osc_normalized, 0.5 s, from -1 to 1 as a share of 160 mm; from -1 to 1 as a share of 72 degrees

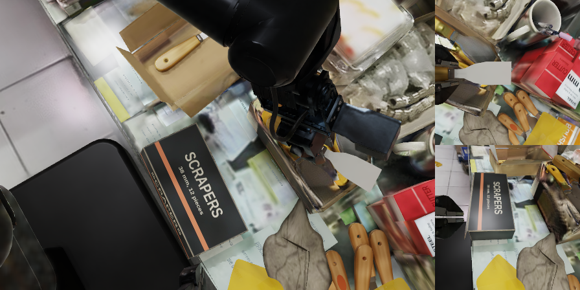R 176 -156 130, 31 52 -79, -9 -81 -57, 2. L 444 -91 145, 18 -35 -92, -87 -50 2, 21. Camera 239 -122 951, 9 14 -99, 85 -52 0

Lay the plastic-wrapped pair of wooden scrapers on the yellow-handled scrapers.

[0.000, 0.000, 0.000, 0.000, 0.000, 0.000, 0.95, -0.002, 0.002, -0.064, 0.000, 0.000, 0.000, 1.00]
